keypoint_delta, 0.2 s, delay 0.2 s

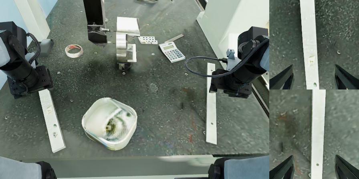R 316 436 361, 8 95 32, 97 0 -25, 63. L -302 442 351, -13 95 30, 90 -2 43, 63. Camera 553, 3 77 64, 100 -4 0

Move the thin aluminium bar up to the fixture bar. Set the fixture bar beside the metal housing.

R503508502508500499498499497 L496507502490502496501500495
